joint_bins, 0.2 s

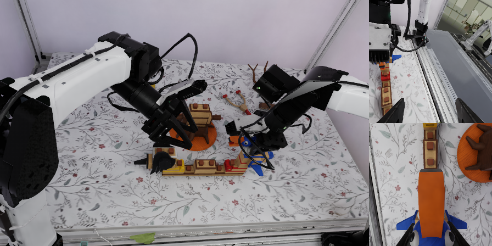R joints 48 106 92 -67 -10 -43, 245 -103 146, 0 24 -97, 100 -1 0, 42. L joints -31 103 91 -80 68 68, 193 97 263, -49 -78 -38, -86 36 36, 66. Camera -122 206 699, 62 -18 -77, -10 -98 15

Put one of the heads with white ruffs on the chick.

128 128 127 128 129 129 81 128 128 128 128 128 128 177
